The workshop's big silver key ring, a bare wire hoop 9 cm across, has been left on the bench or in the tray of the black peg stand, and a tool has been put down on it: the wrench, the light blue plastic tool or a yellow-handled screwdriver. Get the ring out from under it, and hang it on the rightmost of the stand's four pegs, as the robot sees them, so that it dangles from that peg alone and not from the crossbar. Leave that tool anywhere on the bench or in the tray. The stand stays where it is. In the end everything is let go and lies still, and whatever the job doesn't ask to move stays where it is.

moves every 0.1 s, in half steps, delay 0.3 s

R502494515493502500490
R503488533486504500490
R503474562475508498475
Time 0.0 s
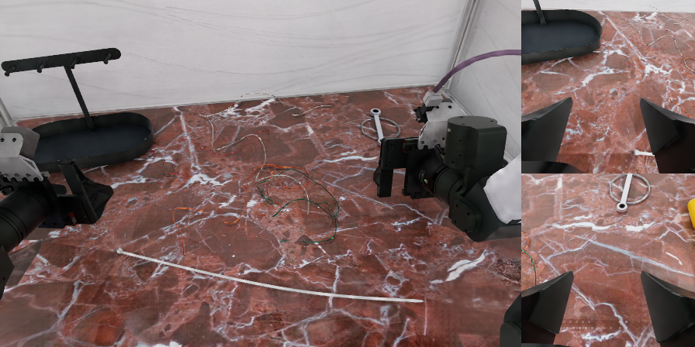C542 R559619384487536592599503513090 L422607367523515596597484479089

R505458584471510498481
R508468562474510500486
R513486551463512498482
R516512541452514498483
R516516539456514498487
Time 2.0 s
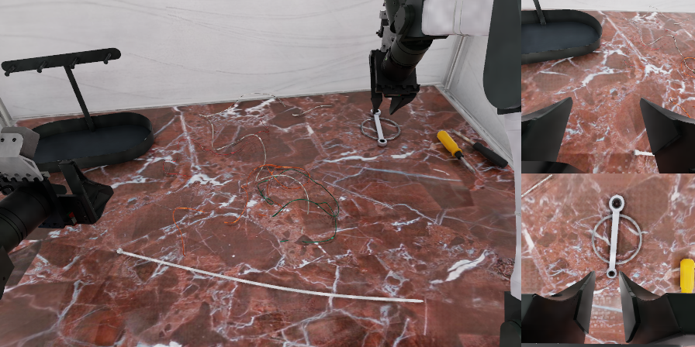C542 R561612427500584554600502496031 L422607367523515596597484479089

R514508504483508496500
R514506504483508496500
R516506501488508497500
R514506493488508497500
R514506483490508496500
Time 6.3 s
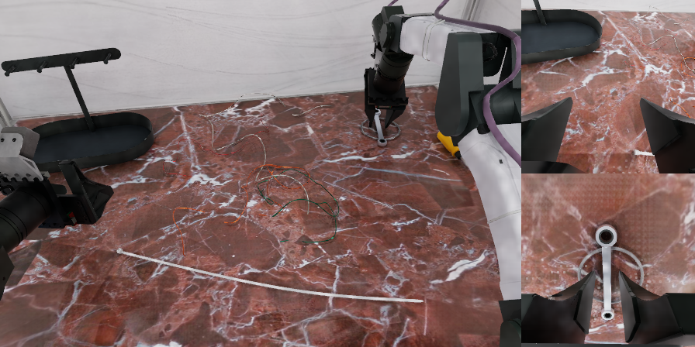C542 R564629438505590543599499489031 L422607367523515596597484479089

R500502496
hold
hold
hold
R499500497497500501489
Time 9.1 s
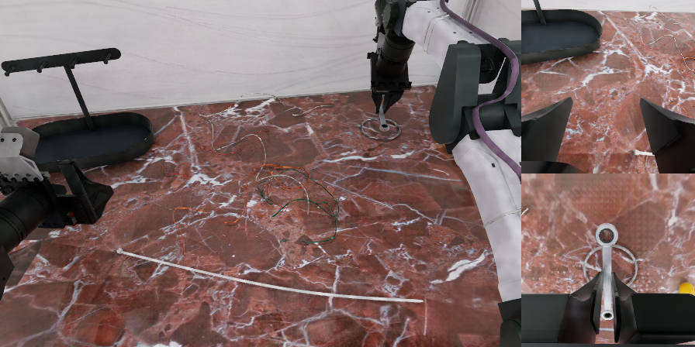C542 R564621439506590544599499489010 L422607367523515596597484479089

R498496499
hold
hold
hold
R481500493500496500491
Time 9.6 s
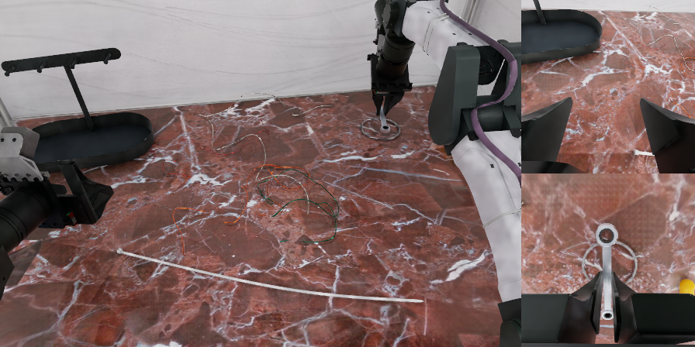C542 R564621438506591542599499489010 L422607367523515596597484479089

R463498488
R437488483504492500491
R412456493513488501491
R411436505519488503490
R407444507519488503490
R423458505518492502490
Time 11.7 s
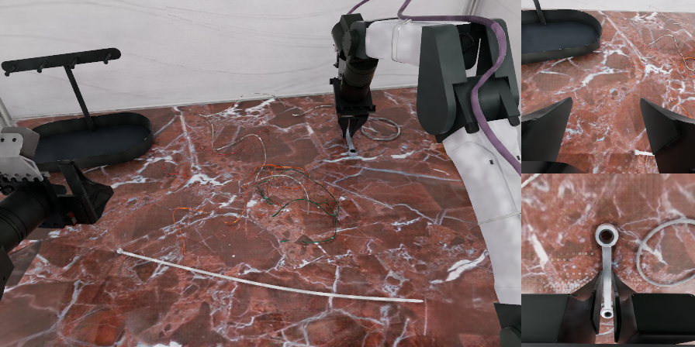C542 R544630429501592540600499500011 L422607367523515596597484479089

R493498503
R494498501
R494498501
R494498501
R494498501
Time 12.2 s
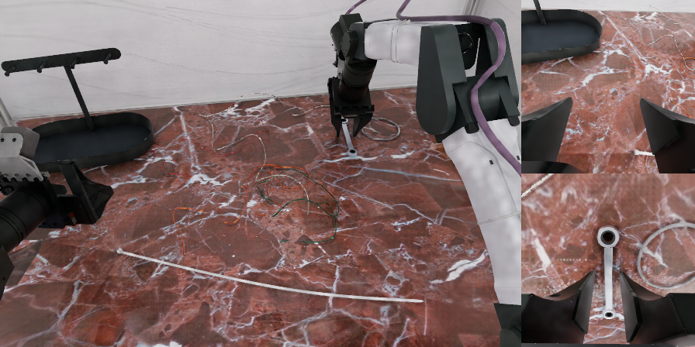C542 R544630430502591542600498500033 L422607367523515596597484479089

R494498501
R496498500
R496498500
R496498500
R496498500
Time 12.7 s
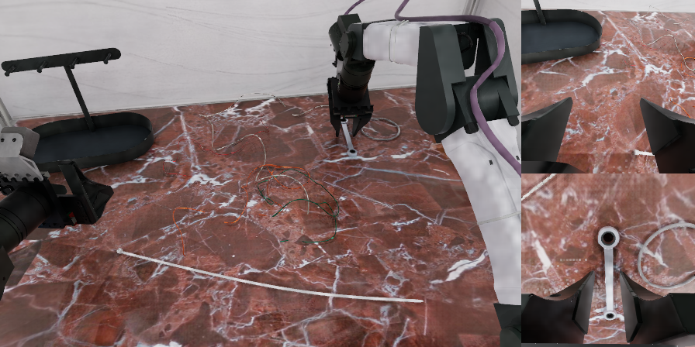C542 R544630431503590543600498499033 L422607367523515596597484479089

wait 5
R502478501
R502458501
R519434500
R538418500
R569438492
R593452488
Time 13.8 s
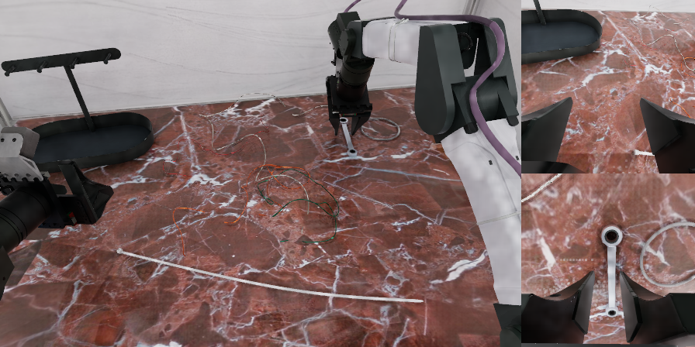C542 R543627431502590543600499499033 L422607367523515596597484479089

R611460490
R617466492504500498495
R605472496505496496495
R585474500507494497500
R566472509508492498500
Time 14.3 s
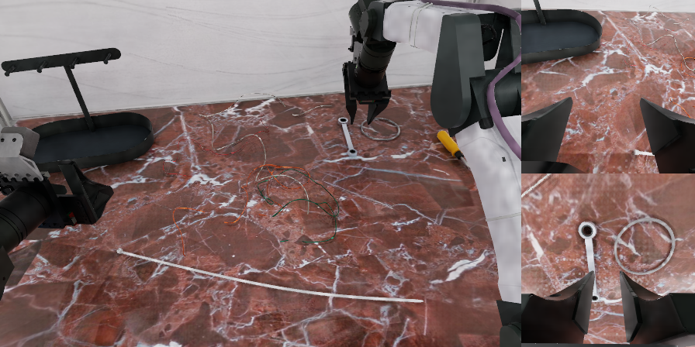C542 R553621430502591541600499498033 L422607367523515596597484479089

R557474508510494499500
R549474505508494498500
R546474506508494498500
R542470508508496498500
R540472509508496498500
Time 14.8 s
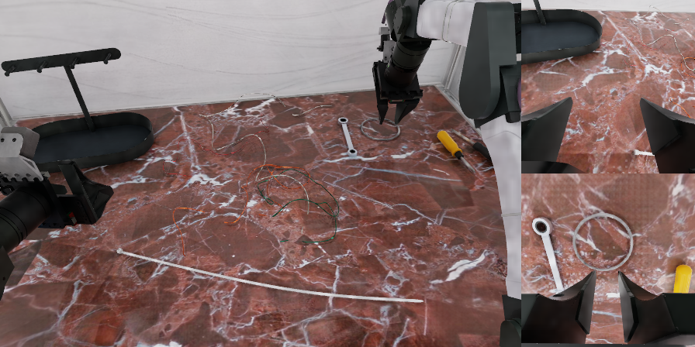C542 R566621428502591540600499497029 L422607367523515596597484479089

R536472507508496498500
R536472507508496498500
R537472505508496498500
R535472505508498498500
R528474504507498497500
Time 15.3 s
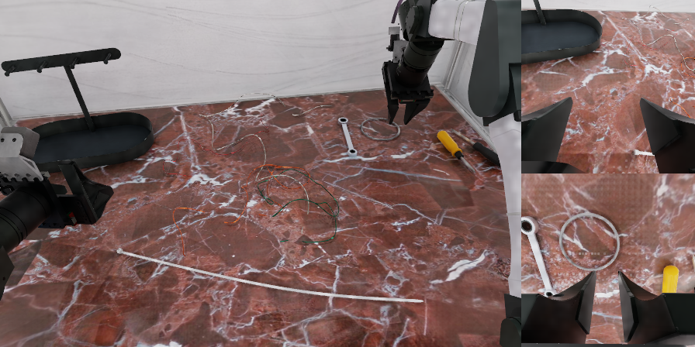C542 R571621428501591541600500498029 L422607367523515596597484479089

R523474505507498497500
R517474506507498497500
R516474505507498497500
R516474505507498497500
R516476505507498497500
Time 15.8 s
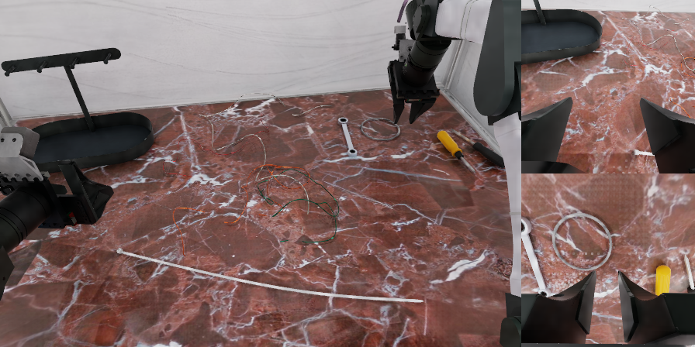C542 R574620428501591541600500498029 L422607367523515596597484479089

R514482504506498499500
R508492503
hold
R497510498
R495512497
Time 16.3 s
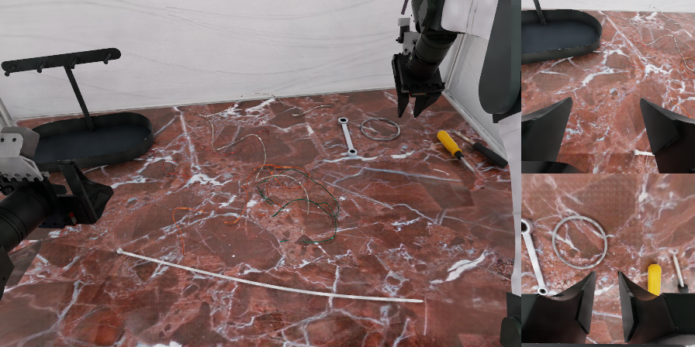C542 R576616429502590544600499499029 L422607367523515596597484479089

R496508500
R496508500
R498508499
R498508499
R500508500
R498508499
R501508498
R491526506
R484544514
R486544515
R485556516
R482554517
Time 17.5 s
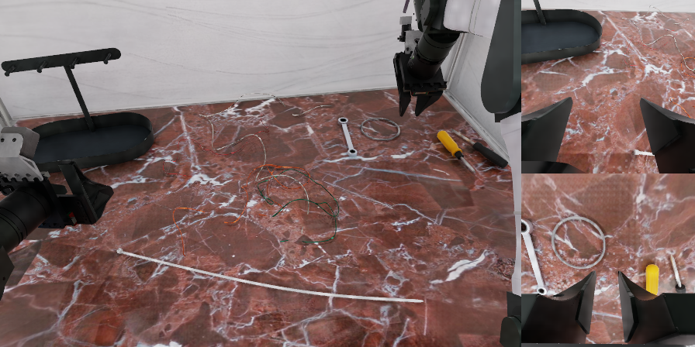C542 R576616429501589545600499500029 L422607367523515596597484479089

R482546521
R482536521
R485526524
R488518526506504499500
R490514527507504500500
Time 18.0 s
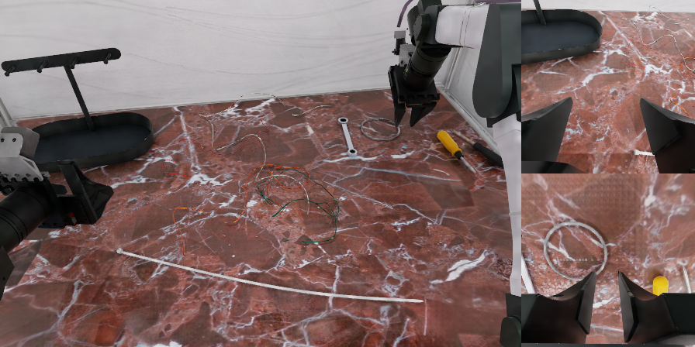C542 R575625431501590543600499500029 L422607367523515596597484479089

R491516525506504499500
R489520524
R490522522
R489518517
R489510514
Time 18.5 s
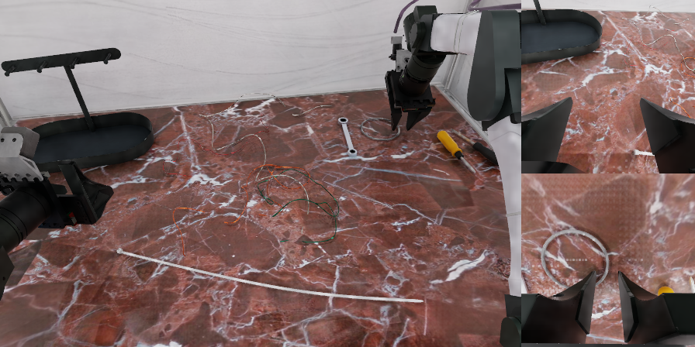C542 R575628433501590544600499500029 L422607367523515596597484479089

R490508512
R489508510
R489508510
R489508510
R492508509
R494508506
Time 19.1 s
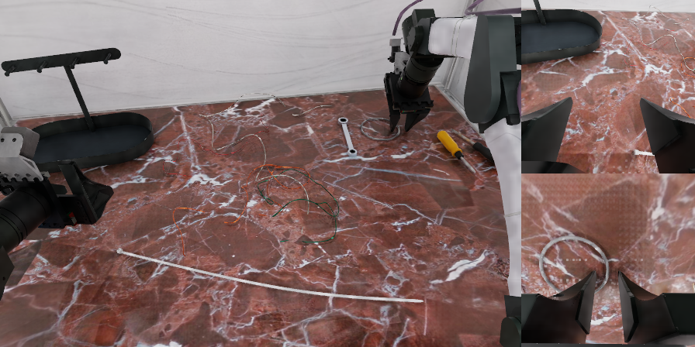C542 R575630434501590544600499500029 L422607367523515596597484479089

R500508500
R504508498
R505508496
R503508495
R503506495
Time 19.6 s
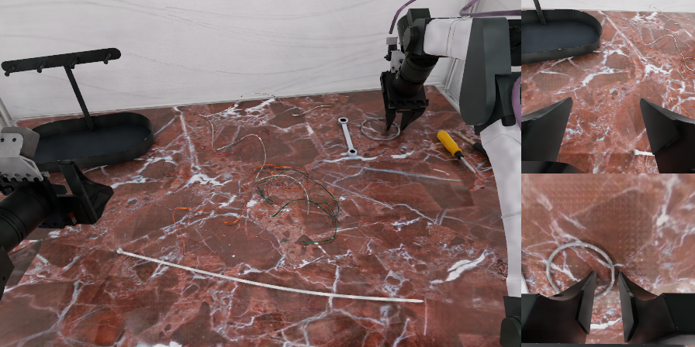C542 R573630436501589545600499499029 L422607367523515596597484479089

R503508495
R503508495
R503508495
R503508495
R503506495
R503506495497500501471
R503506495497500501471
R500506496497498501482
R496506495
R496506495
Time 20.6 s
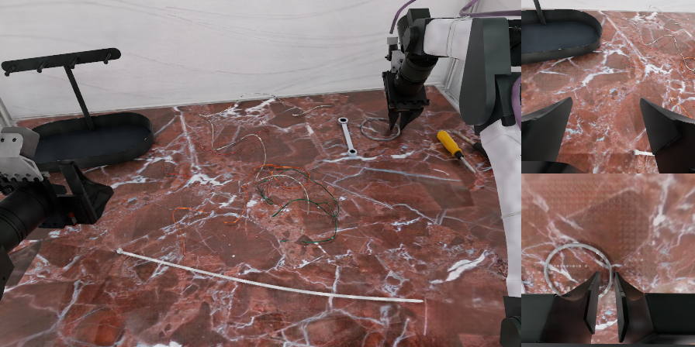C542 R574630436503589546600497498012 L422607367523515596597484479089

R496506495
R496494495
R496480495
R496468495
R496456495
R497452493
R495448497
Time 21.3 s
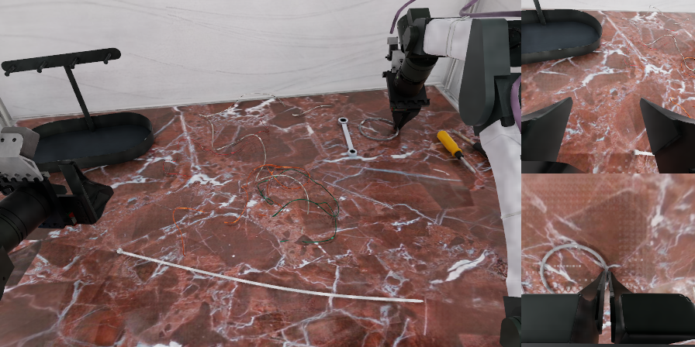C542 R574630436503589545600497498004 L422607367523515596597484479089

R496448502505498503497
R496450510507498504497
R496452510510498504497
R497454512510498504497
R498454511510498504497
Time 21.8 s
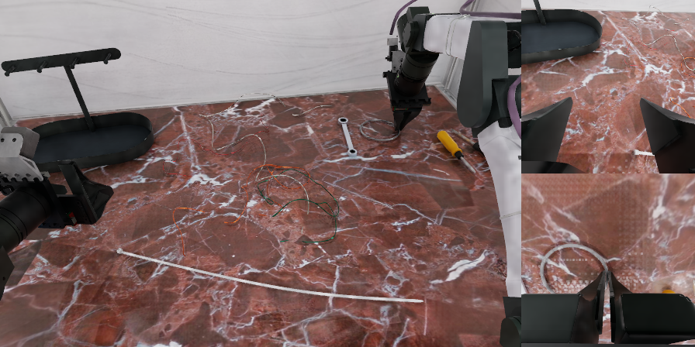C542 R574629434503591541600497498004 L422607367523515596597484479089

R498454511510498504497
R498456511509498501497
R498456511509500501497
R500458512509500501497
R502462508509500501497
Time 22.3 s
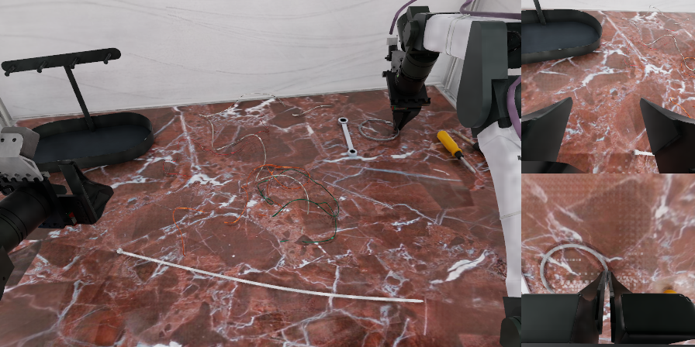C542 R573629434502591541600498499004 L422607367523515596597484479089

R501468506507500500497
R500476504
R499492502
R501508498
R502516497
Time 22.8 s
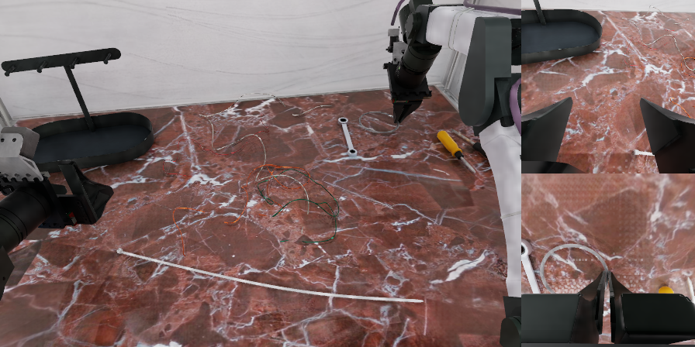C542 R573623435501590544600499499004 L422607367523515596597484479089

R502516497
R502516497
R501516498
R501516498
R501516498
R501516498
R501516498
R487496491 L516494508497500501500
R472476484502500501497 L532488513493502500500
R457452478504500500497 L546482520491502499491
R442422475509498501497 L553470529493500500491
R433382486518500502497 L548470533491498499494
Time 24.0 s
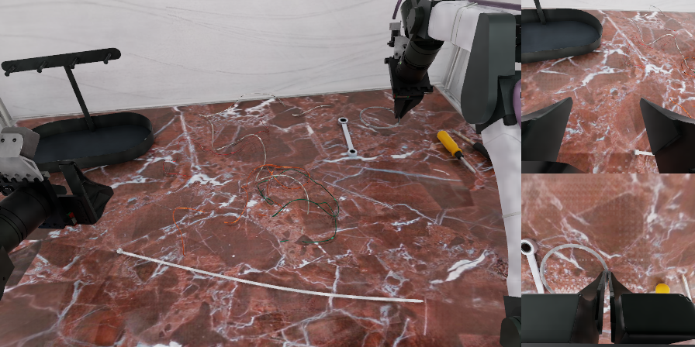C542 R573622435501589545600499499004 L422607367523517596597484479089

R428364490525500502497 L547478530487496499493
R432372480525502502497 L547478530485494498494
R433392471522504502497 L550478530485494498495
R450422482519504503497 L535482523488494500500
R445434486527504503497 L537480524488494500493
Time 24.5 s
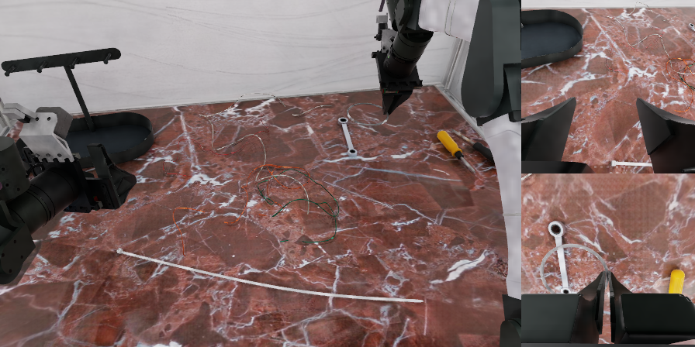C542 R563614430499589546600500503004 L434603371527521594596483476077

R439438485535504505497 L543476525487494499493
R429434478539504506497 L556466531488496497495
R413420484551500509497 L567462536488498497493
R407414497562500511497 L570470535482498498493
R426426505557502511497 L557484529481496500495
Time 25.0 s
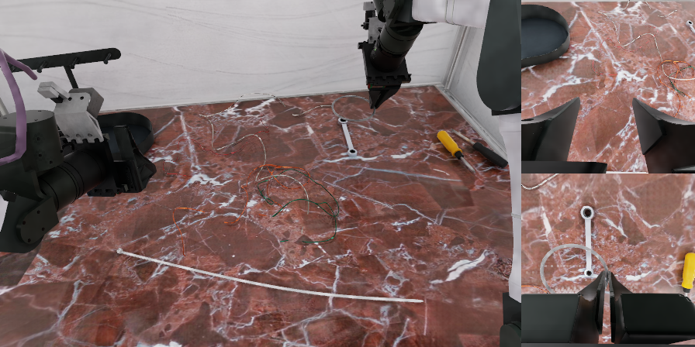C542 R553607422497585552600500505004 L443600375527529592596482477068

R430434510559504512497 L561490527478496500493
R429438511561504513497 L561490527478496500493
R438444508555504511497 L556490524481496500495
R429436504558502513497 L562482525481496500492
R425426506561502515497 L564482527481496500493
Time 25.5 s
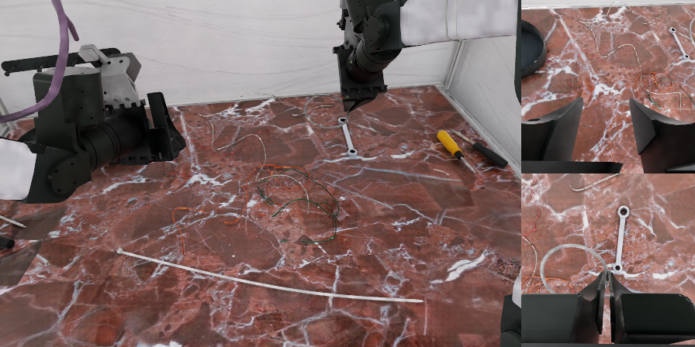C542 R538603415492572569599501510004 L457593382530534589595479476058

R436428507557504515497 L558484525481496500495
R432426502556504517497 L559484523483498501493
R437424505555504518497 L550490518483498501493
R442426501553504517497 L550490518483498501495
R455428504546504517497 L542492513486498500500
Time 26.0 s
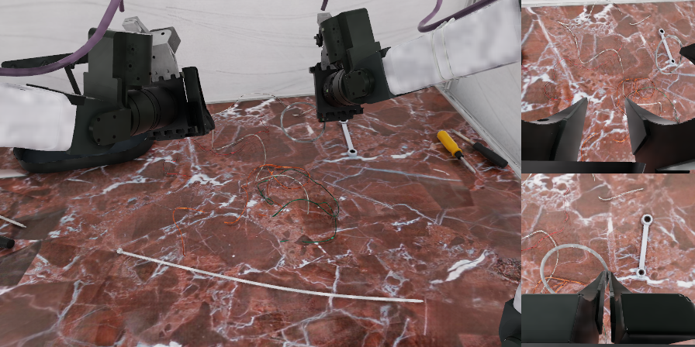C542 R525603410487555583599500515004 L470589388531542586595477477048

R462426507542504515497 L532492509487496501495
R470430509538506515497 L526492507490496501495
R473438504535506513497 L525492509493496500500
R473446502530504509497 L525490509494498501500
R476454501526502507497 L523492508
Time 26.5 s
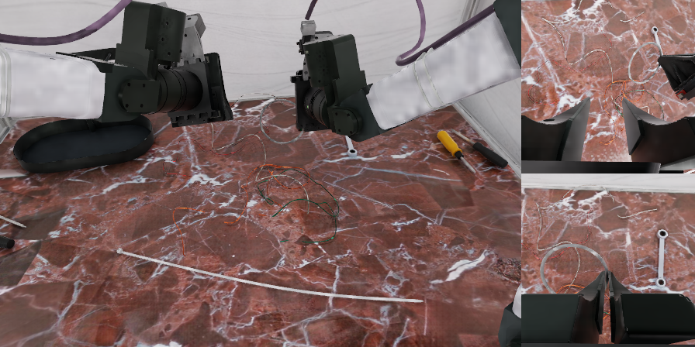C542 R516601408483537591598502517004 L478587391531548582594475479039

R480458501523502508497 L523488508496498500500
R481466500522502507497 L521488508
R481470500520502506497 L521488508496498500500
R484474499516504505497 L516490505
R489478502514504504497 L512492503
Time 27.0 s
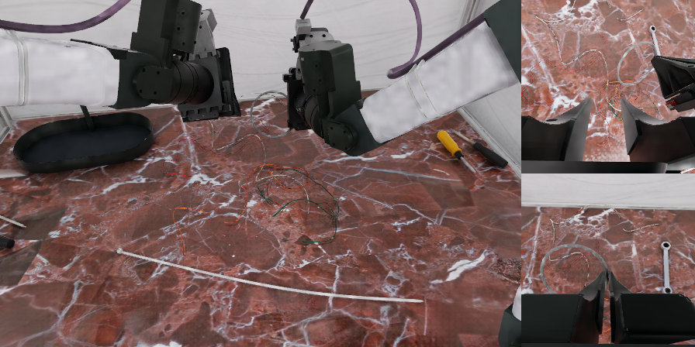C542 R512596407482526595598503518004 L482587392531551580595475479037

R493484503510504504497 L509494501
R495490504508504503497 L508492503
R495492504506502502497 L507490504
R495492504506502502497 L507490504
R494494501 L503494502
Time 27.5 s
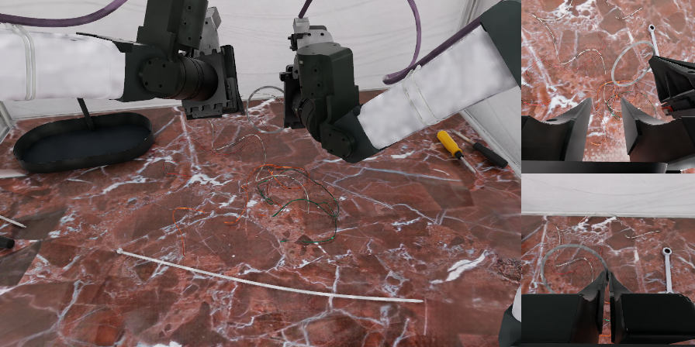C542 R510594407482521596598504518004 L483586393531553579595475480037

R494496501
R497498501
hold
hold
hold
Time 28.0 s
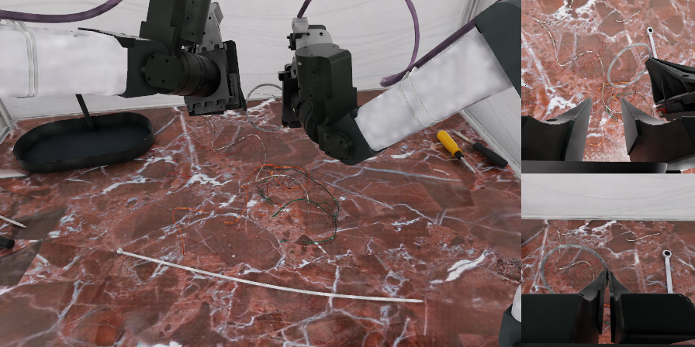C542 R510593407482518597598504517004 L484585393530552580595474481037

hold
L509510513499500502500
L516520527495500504500
L520530536494500506500
L516534534491500506500
L510532525494500506500
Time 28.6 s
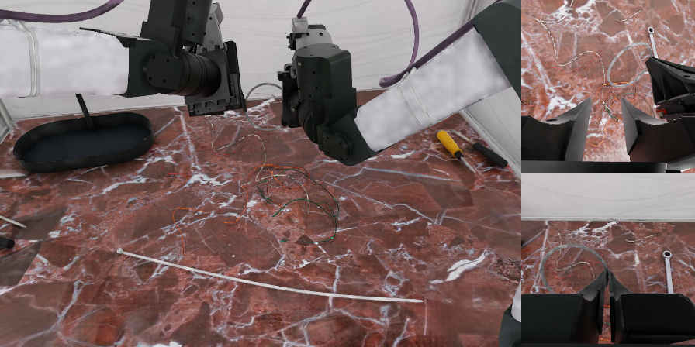C542 R510593407483517597598504517004 L484585394530552580595475481037

L505520518495500504500
L503514514
L501510513
L502510515
L500512514
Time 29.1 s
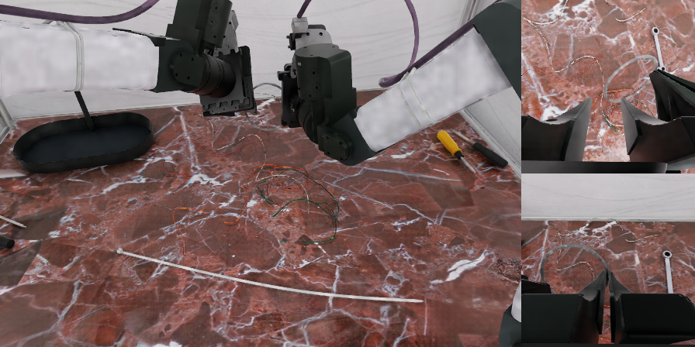C542 R510593407483517597598504517004 L488591400529556578595476482037

L499512516
L499512516
L497508512
L495504508
L494500506
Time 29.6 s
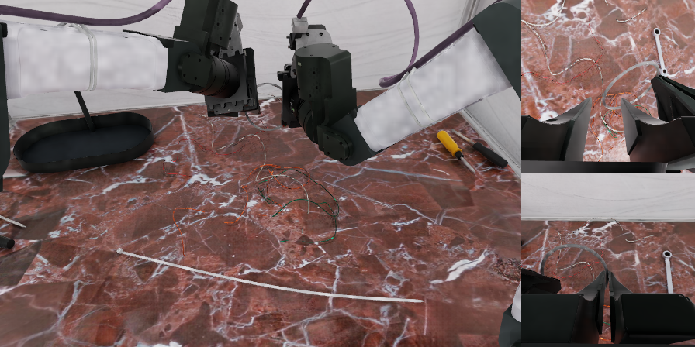C542 R510593407483517597598504517004 L490593403529557577595476482037

L492498505
L492498505
L495500504
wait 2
L494500501502500501488
L492502502502500501488
L492502502502500501467
L492502502500500500474
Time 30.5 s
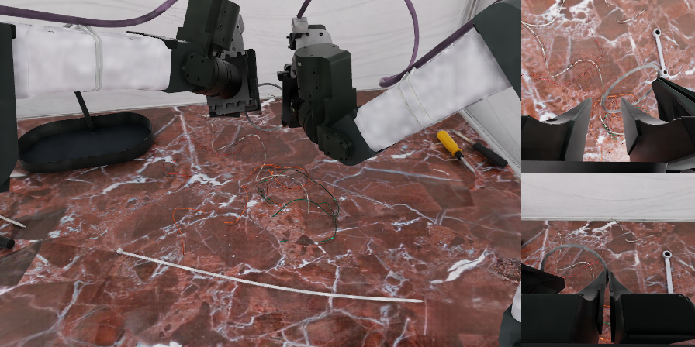C542 R510593407483517597598504517004 L490594404528557577596476482036

L492502502502500501485
L493502500500502500495
L493502500500502500495
L494502501500502500495
L494502501
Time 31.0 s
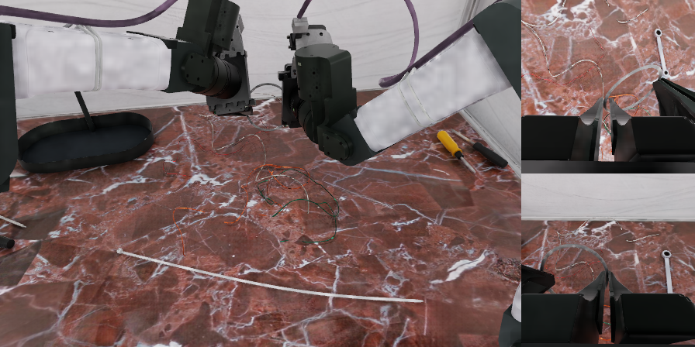C542 R510593407483518597599504517004 L490594404528557577596477483006

L493502500
L494502501
L494502501
L494502498
L496502500
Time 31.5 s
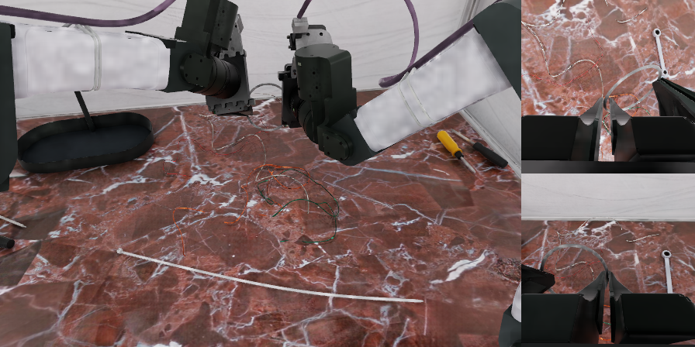C542 R510593407483518597599504517004 L490594404529557577595476482006

L496502500
L496500500
L496500500
L496500500
L496500500
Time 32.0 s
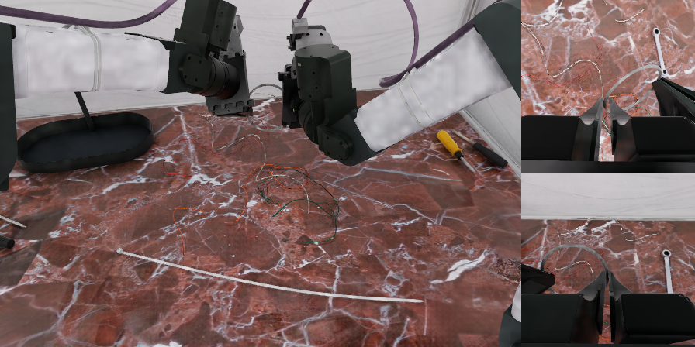C542 R510593407483518597599504517004 L490594404530557577595475481006

L496500500
L496500500
R500498500500500500523 L496500500
R500498500500500500523 L496500500
R500498500500500500520
L506494499
L512492496
L512492496
L511492498
R504494479 L511492498
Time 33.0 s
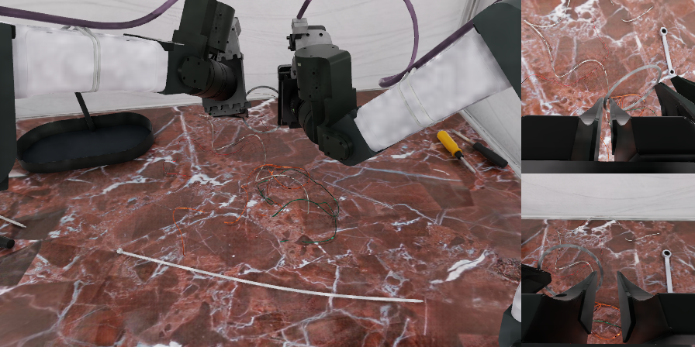C542 R510593407483518597599504517026 L488595404527557577596479482006

R508490458 L511490498
R523484439 L508492498
R526466429 L507492500
R543454440506502506500 L482488505507498497495
R558456454507504504500 L457486511512498496495
R562468466503504502500 L431486515518496495495
R559480474 L409480523523496493495
R553486480 L410470530528496494495
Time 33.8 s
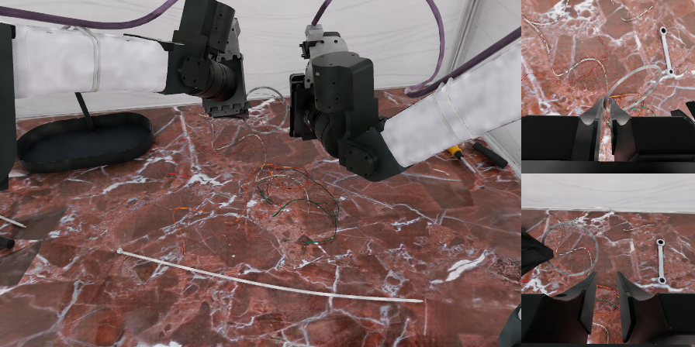C542 R515591396481519596598503519026 L487595404528558577596477483006

R533492485 L415466533530498493495
R514498490 L421464530533500493495
R503500495 L421466528532502494495
R502504497 L415468529534502495495
R502502497 L412466529534502495495
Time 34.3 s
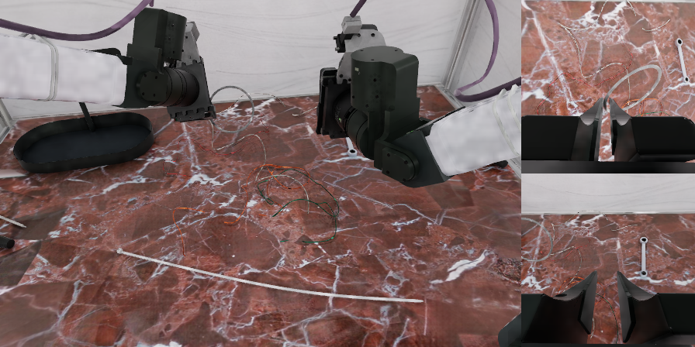C542 R525587392483517597599505516026 L471596406525551582596474487006

R504502498 L413464528535502497495
R504500498 L416466527535502497495
R504498498 L417464525535502497495
R503496499 L418462524535502497495
R502494501 L417464523534502498495
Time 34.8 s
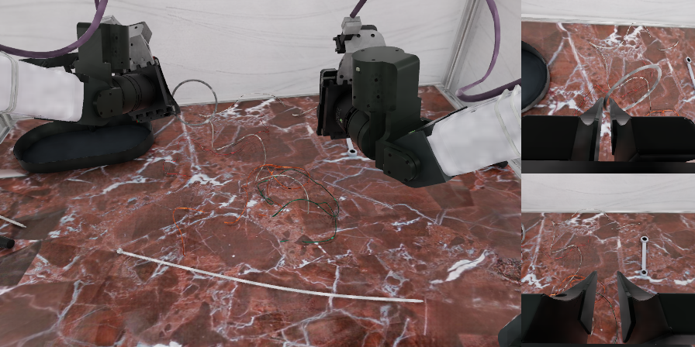C542 R524588391482518597598504517026 L452595410524540589595471488006

L415464522534502498495
L415470522533502500495
L416476520533502500495
L420488518529502499495
L430502517523504501495
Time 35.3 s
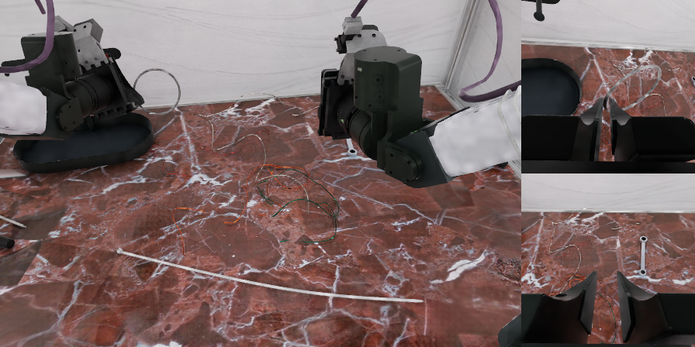C542 R525588391482518597598504517026 L434591414521525594594469487006

L446516513516504501495
L459520509513504501495
L467516510512504500495
L471514508512504500495
L471516508510502499495
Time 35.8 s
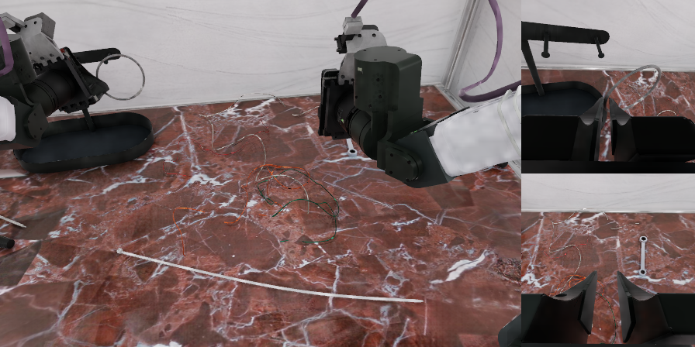C542 R525588391482518597598504517026 L418586417519511598594469485006

L474516507507502500495
L479514508507500500495
L479514508507500500495
L479512508507500500495
L477514509507500500495
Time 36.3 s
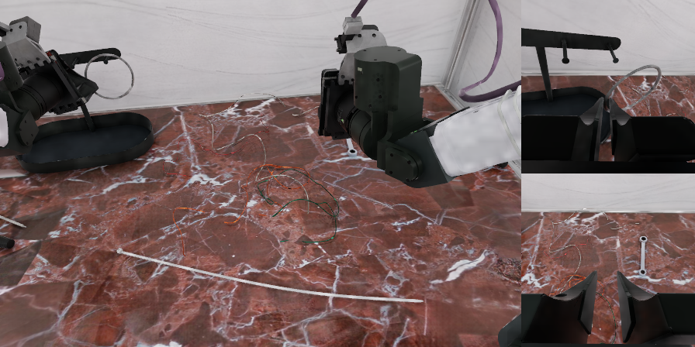C542 R525588391482518597598504517026 L413586418520505598594470483006

L483514508
L488512507
L493512507
L494510506
L493512507
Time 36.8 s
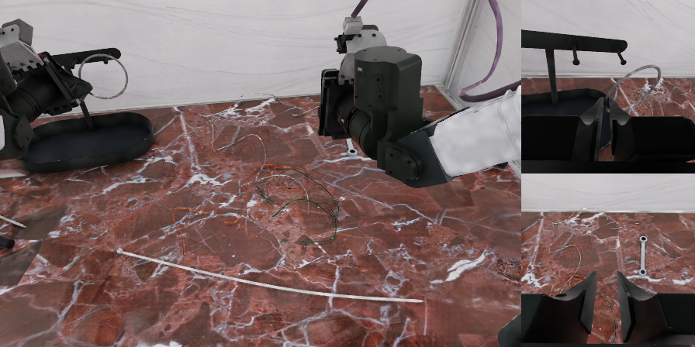C542 R525588391482518597598504517026 L410586418519503598594469482006

L493512507
L494512506
L495506504
L496494502
L499490502
